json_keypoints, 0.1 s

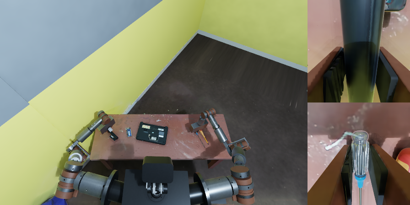R 510 -362 23, 0 0 -100, 40 -92 0, 14. L 487 417 40, 0 0 -100, -77 64 1, 26. Camera -129 12 1384, 57 1 -82, 3 -100 1
{"right": {"points": [510.1, -361.3, 142.6, 503.0, -346.1, 22.6, 516.8, -377.6, 22.7]}, "left": {"points": [487.3, 416.3, 159.5, 469.4, 431.4, 39.7, 504.6, 402.3, 39.4]}}

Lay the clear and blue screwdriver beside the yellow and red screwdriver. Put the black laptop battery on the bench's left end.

{"right": {"points": [510.2, -360.4, 138.5, 500.4, -339.5, 18.3, 519.4, -382.8, 18.6]}, "left": {"points": [487.8, 415.2, 154.4, 464.1, 435.3, 34.8, 509.6, 397.6, 34.0]}}
